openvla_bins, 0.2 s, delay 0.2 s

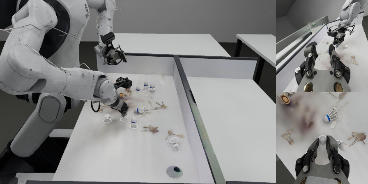R -65 89 1099, 35 44 83, 82 27 -50, 23. L -91 -161 1192, 44 38 -82, -83 52 -20, 39. Camera 653, 0 -88 -48

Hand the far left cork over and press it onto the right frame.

128 128 128 128 128 126 92 126 124 132 128 128 128 84
